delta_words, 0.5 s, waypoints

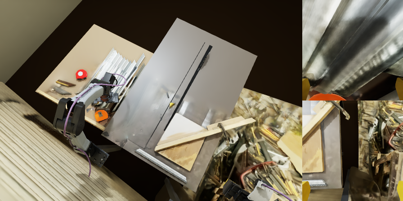R 352 716 -176, 24 90 37, 85 -1 -53, 93. L -277 1022 259, -15 99 -5, 98 16 10, 92. Camera 1017, 0 97 25, 100 0 0

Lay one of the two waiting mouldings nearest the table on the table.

R right 0 open 1 L right 29 up 46 away 41 tipaway 14 cw 9 tipright 7 open 1
